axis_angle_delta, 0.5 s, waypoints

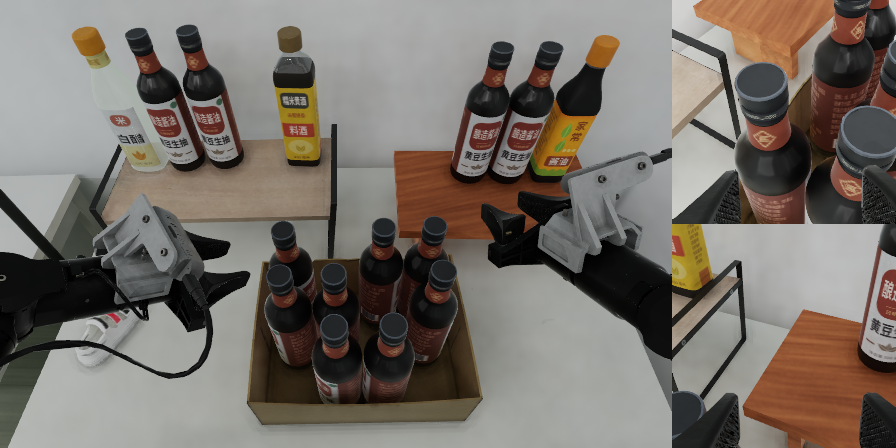R 333 -189 301, 85 36 -37, 38 -92 -3, 50. L 272 150 274, 50 -69 -53, -81 -59 -1, 51. Camera -1 -3 708, 61 4 -79, 2 -100 -4

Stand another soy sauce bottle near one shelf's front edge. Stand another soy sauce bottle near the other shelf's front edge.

right position: -8.3 3.9 -4.4; rotation: 0.07 0.12 0.99 27.5; gripper: 5.1
left position: -2.8 -2.2 -1.9; rotation: -0.23 0.33 -0.91 9.3; gripper: 5.1
